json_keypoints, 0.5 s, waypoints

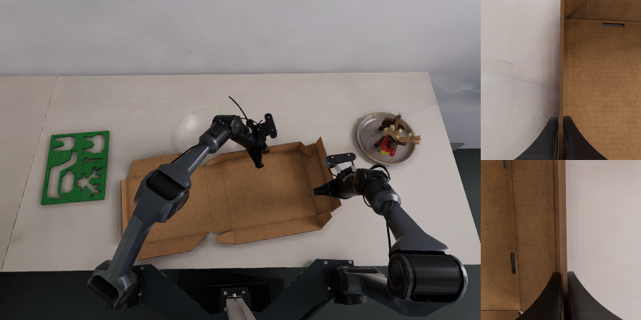R 257 -301 69, 19 6 -98, 13 -99 -4, 3. L 407 -104 37, 3 -53 -85, -99 -15 6, 3. Camera 7 -11 956, 37 -1 -93, -2 -100 0
{"right": {"points": [234.4, -308.7, 186.7, 255.9, -289.6, 69.7, 259.0, -312.4, 68.8]}, "left": {"points": [403.6, -40.1, 138.9, 395.9, -105.6, 38.0, 418.2, -102.3, 36.7]}}

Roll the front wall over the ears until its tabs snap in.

{"right": {"points": [232.2, -296.2, 180.5, 256.2, -289.1, 62.7, 258.8, -308.9, 63.7]}, "left": {"points": [405.1, -37.9, 143.4, 398.0, -101.4, 41.4, 417.9, -99.4, 40.7]}}
